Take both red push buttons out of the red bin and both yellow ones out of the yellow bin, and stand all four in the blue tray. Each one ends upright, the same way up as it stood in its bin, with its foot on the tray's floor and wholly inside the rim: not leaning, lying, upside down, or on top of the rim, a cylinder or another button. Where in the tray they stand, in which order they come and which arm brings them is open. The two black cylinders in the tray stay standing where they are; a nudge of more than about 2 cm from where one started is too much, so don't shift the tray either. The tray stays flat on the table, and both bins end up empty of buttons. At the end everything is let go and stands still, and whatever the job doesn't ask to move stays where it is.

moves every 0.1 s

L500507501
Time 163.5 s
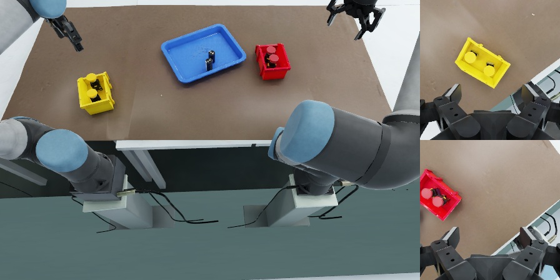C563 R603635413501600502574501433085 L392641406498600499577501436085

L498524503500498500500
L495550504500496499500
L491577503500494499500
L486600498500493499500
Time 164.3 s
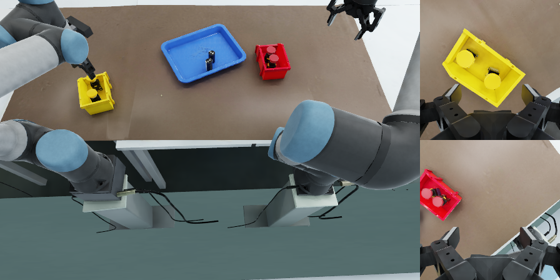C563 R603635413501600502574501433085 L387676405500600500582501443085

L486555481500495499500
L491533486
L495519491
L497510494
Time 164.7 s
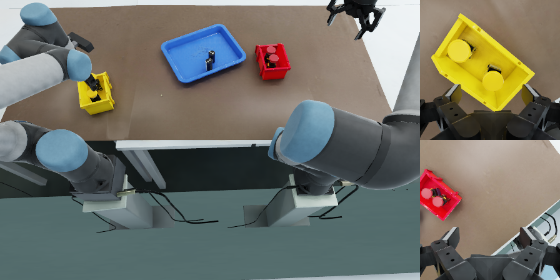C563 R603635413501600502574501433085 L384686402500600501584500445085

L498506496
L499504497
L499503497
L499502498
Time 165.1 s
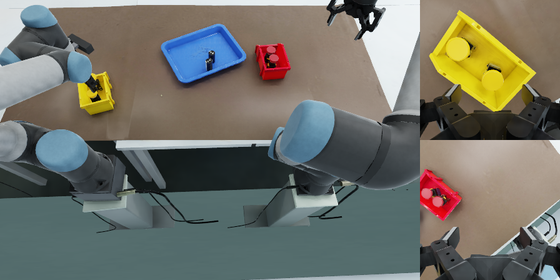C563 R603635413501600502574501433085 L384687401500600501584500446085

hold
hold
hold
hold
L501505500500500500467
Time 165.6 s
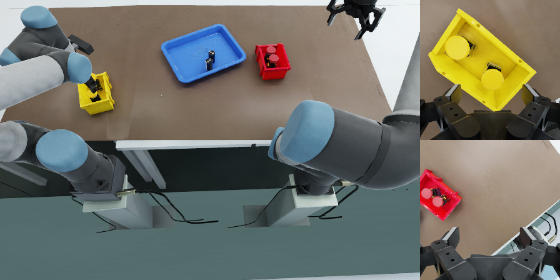C563 R603635413501600502574501433085 L384687400500600500584500446085

L501511500500499500467
L501517499500498500467
L501521499500497500490
L501522499500497500479
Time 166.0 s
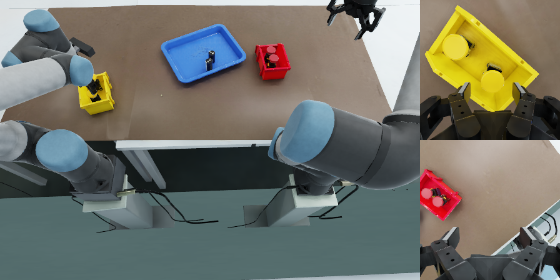C563 R603635413501600502574501433085 L384691400500600500585500447056

L501523499500497500492
L501523500
L501524500
L501519500
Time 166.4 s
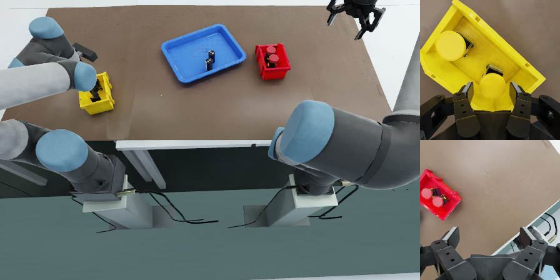C563 R603635413501600502574501433085 L384696400500600500586500449052

L501514500
L501509500
L502506500
L502504500
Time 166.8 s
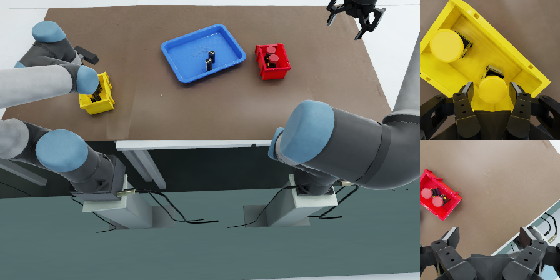C563 R603635413501600502574501433085 L384699400500600500586500449052

L502501500500501500460
L501499501500501500460
L501493501500501500460
L501487501
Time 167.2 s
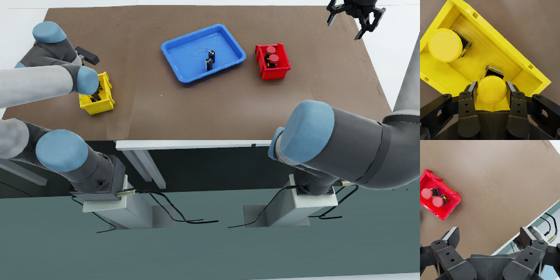C563 R603635413501600502574501433085 L384699400500600500586500449039

L501472501500500500460
L501458502501500500463
L501446502501500500463
L501439502501500500463
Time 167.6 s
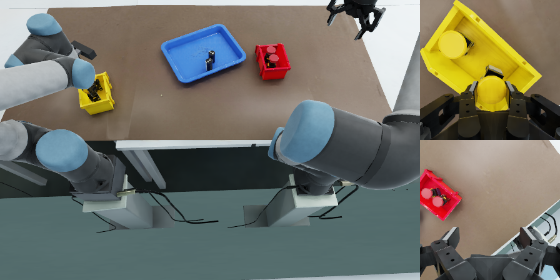C563 R603635413501600502574501433085 L384691400500600499586500449037

L501441502
L501446501
L501461501
L501474501
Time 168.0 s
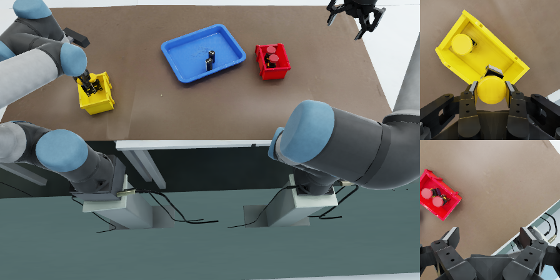C563 R603635413501600502574501433085 L384679400500600499586500449037

L501484502
L502491502
L502494502
L501496502
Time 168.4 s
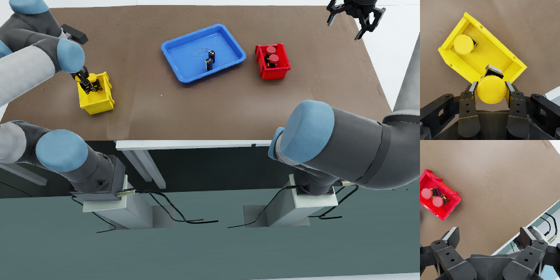C563 R603635413501600502574501433085 L384676400500600500586500449037

L501498501
hold
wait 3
L504500505
L516496518
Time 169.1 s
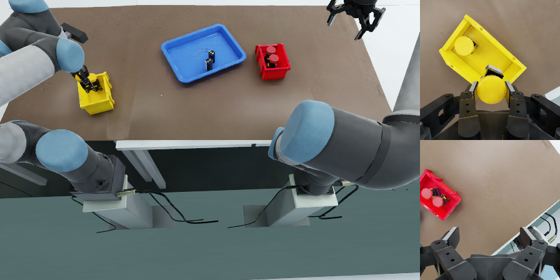C563 R603635413501600502574501433085 L384676400500600500586500449037

L536493538
L562490561
L592491581
L580493568
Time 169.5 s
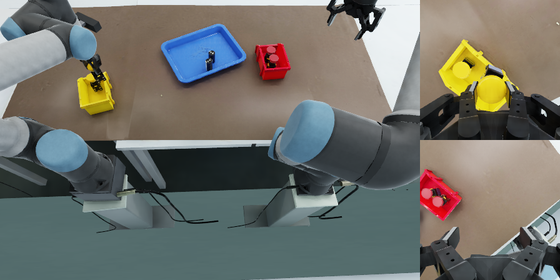C563 R603635413501600502574501433085 L396673413500600500586500449037

L603500575
L625509577
L604510561
L626520562
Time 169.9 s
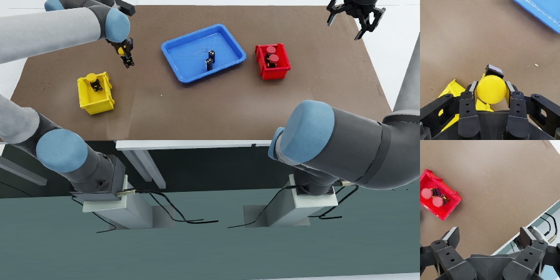C563 R603635413501600502574501433085 L421674431500600500586500449037

L595517543
L615527542
L629536538
L606531528
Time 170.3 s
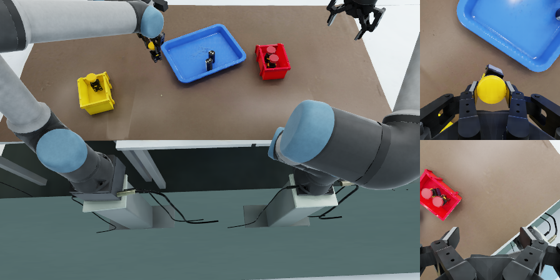C563 R603635413501600502574501433085 L448679443500600500586500449037

L611537523
L600537515
L583533510
L559524506
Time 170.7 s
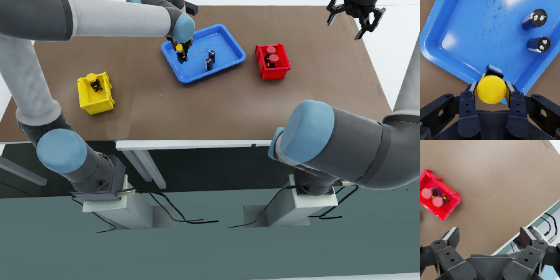C563 R603635413501600502574501433085 L472687448500600500586500449037

L536516503
L519509501
L509505501
L504503500
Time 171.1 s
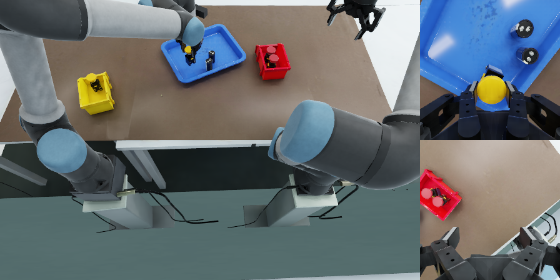C563 R603635413501600502574501433085 L478690449500600500586500449037

L502502500
L501502500
hold
hold
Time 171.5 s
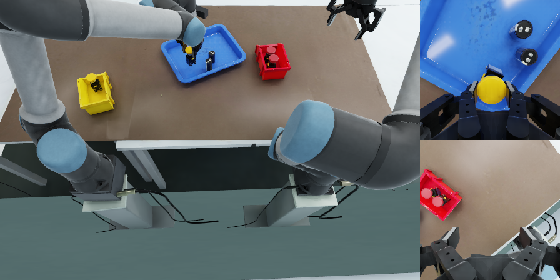C563 R603635413501600502574501433085 L479690449500600500586500449037

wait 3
L500506500
L500512500
L500518500
L499522500
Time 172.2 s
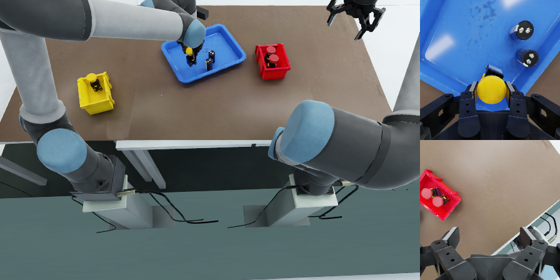C563 R603635413501600502574501433085 L479692449500600500586500449037

L498524499
L498525499
L498524499
L498520499
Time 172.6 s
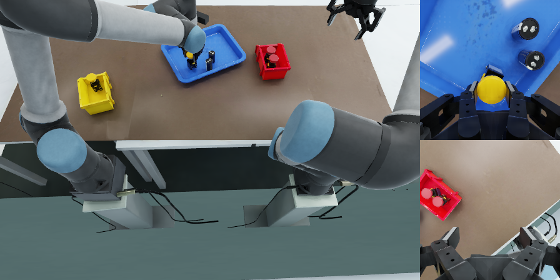C563 R603635413501600502574501433085 L479698449500600500586500449037

L498515499
L498511498
L498508498
L497506498
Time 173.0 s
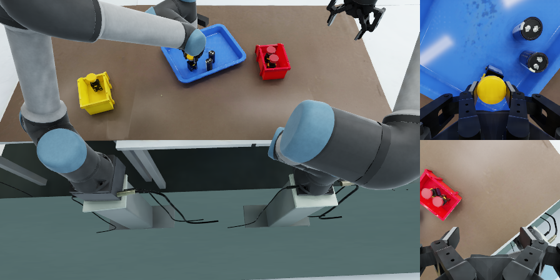C563 R603635413501600502574501433085 L479700449501600501586500449037

L497504498499500501519
L497502498499500501519
L497495498499500501520
L498487498499500501525
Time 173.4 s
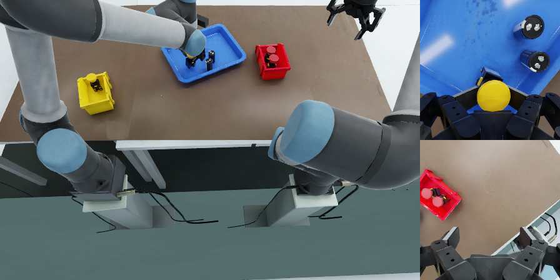C563 R603635413501600502574501433085 L479700449500600500586500449042

L498479499500500500522
L499471499500500500507
L499473499
L499477500
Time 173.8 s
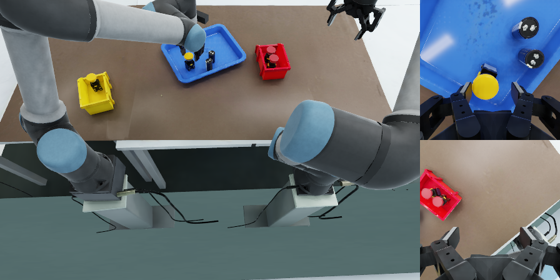C563 R603635413501600502574501433085 L479695449500600500586500449056

L499484500
L500489500
L500493500
L500495500
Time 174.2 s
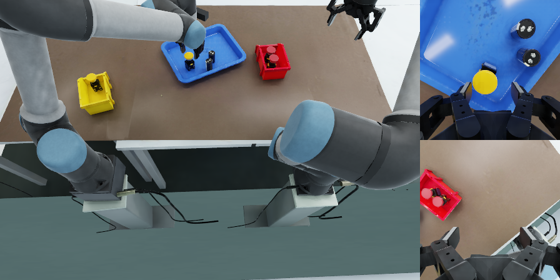C563 R603635413501600502574501433085 L479693449500600500586500449056

L500496500
L499496500
L499497500
L499498500
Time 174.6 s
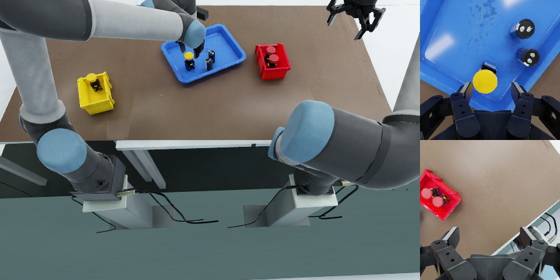C563 R603635413501600502574501433085 L479692449500600500586500449056

hold
hold
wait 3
L487499502
L452496506
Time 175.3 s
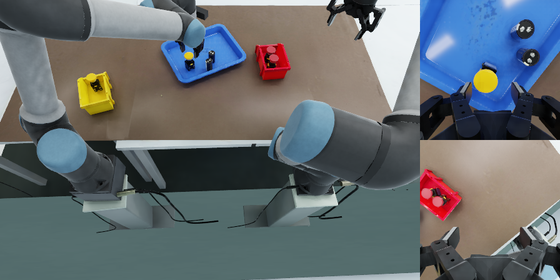C563 R603635413501600502574501433085 L478692449500600500586500449056

L401492508
L347489502
L365490499
L397493496
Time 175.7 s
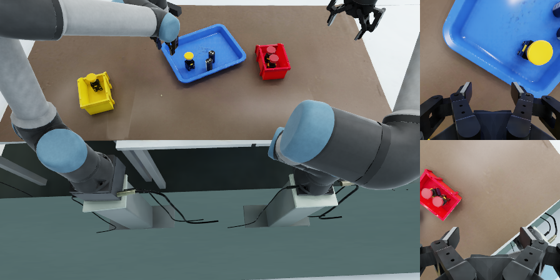C563 R603635413501600502574501433085 L450689450500600500586500449056

L376495482
L347497464
L367499465
L399500470
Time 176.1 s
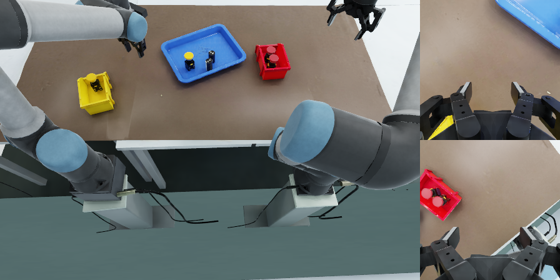C563 R603635413501600502574501433085 L419688444500600500586500449056

L391503455
L383507440
L402506447
L405509440
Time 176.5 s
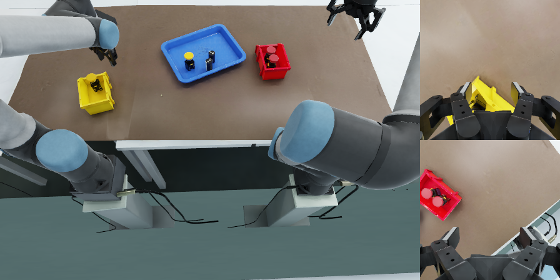C563 R603635413501600502574501433085 L394688432500600500586500449056

L427508448
L449507462
L469505474
L483504486
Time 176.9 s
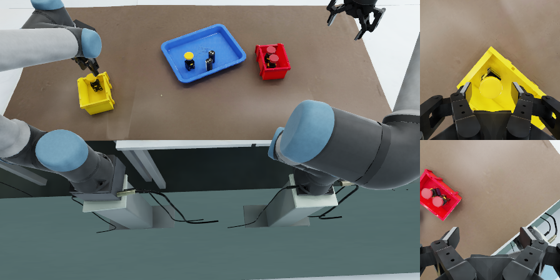C563 R603635413501600502574501433085 L381690422500600500586500449056

L492502492
L496502496
L499502498
L500501499
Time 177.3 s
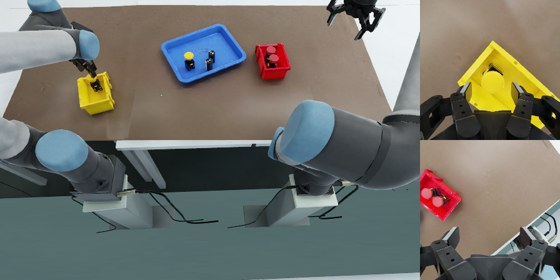C563 R603635413501600502574501433085 L379690420500600500586500449056

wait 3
L501506500
L501512499
L501515498
L501520499
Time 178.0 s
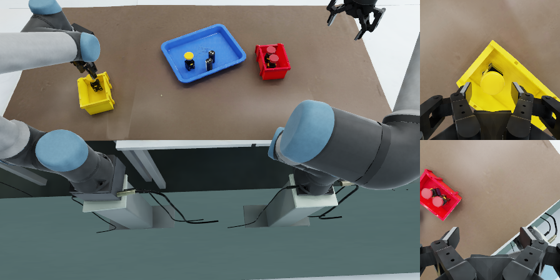C563 R603635413501600502574501433085 L379692420500600500586500449056

L501522499
L501524499
L501519500
L501514500
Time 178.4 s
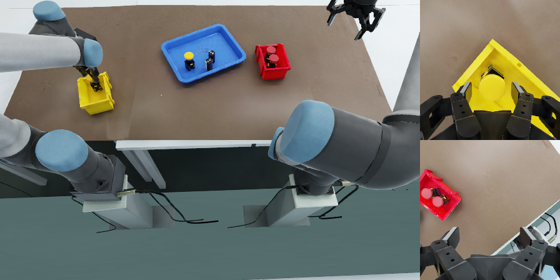C563 R603635413501600502574501433085 L379697420500600500586500449056

L501509500
L501506500
L501505500
L501502500500500500460
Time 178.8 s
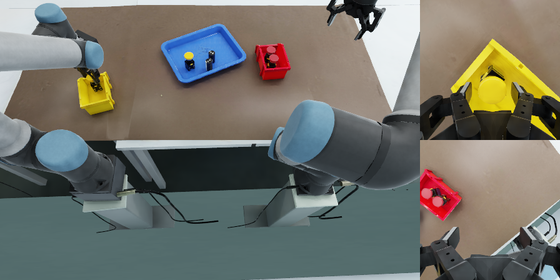C563 R603635413501600502574501433085 L379699420500600500586500449056

L501500500500500500460
L501493500500500500460
L501488500
L500472500500500500460
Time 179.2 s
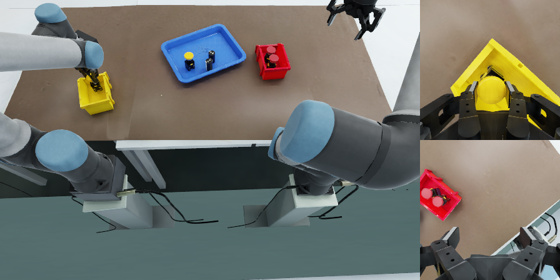C563 R603635413501600502574501433085 L379698420500600500586500449037

L501458500500500500463
L501447501500500500463
L501439501500500500463
L501442501
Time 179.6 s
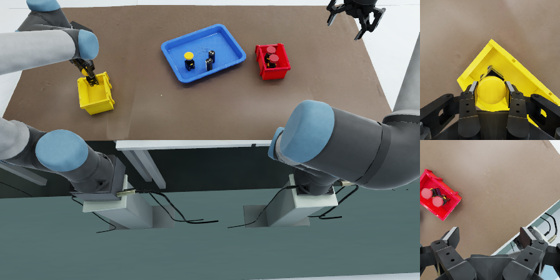C563 R603635413501600502574501433085 L379687419500600500586500449037

L500446501
L500460501
L500473501
L500484501
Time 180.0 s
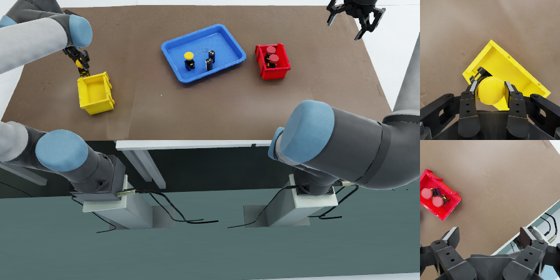C563 R603635413501600502574501433085 L379677419500600500586500449036

L501491502
L501495502
L501498501
hold
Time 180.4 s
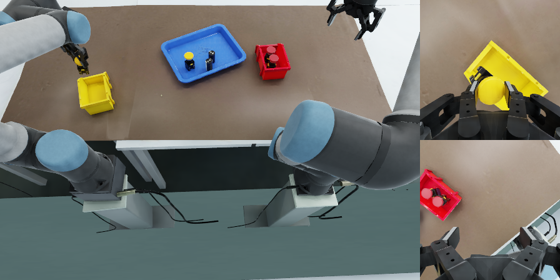C563 R603635413501600502574501433085 L379675420500600500586500449036

hold
L500502500
L500502500
L500502500
L500503500
L500503499
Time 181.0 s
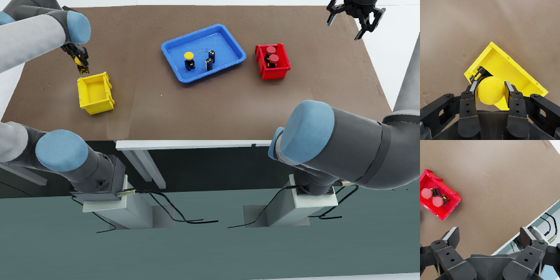C563 R603635413501600502574501433085 L379675420500600500586500449036

L500502499
hold
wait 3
L507499508
L527497529
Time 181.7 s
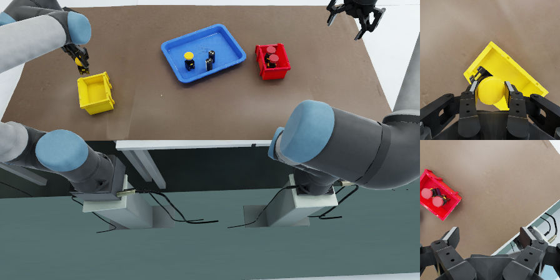C563 R603635413501600502574501433085 L380676420500600500586500449036

L559496558
L600498588
L590499578
L624507590
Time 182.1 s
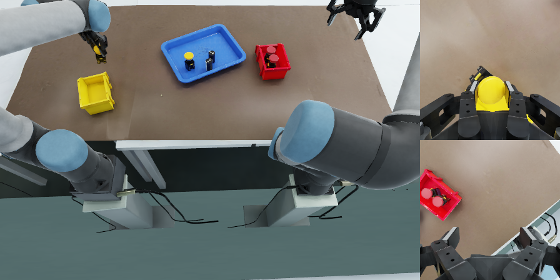C563 R603635413501600502574501433085 L397676437500600499586500449036

L597507567
L630516573
L603514554
L634524556
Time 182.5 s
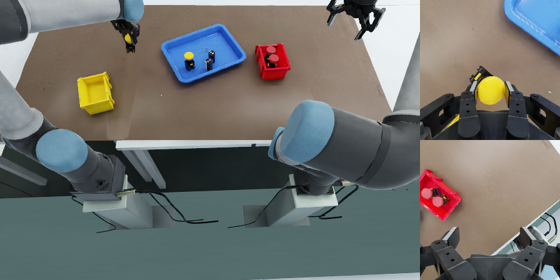C563 R603635413501600502574501433085 L423679454499600499586500449036

L604520540
L625529538
L595523526
L603527522
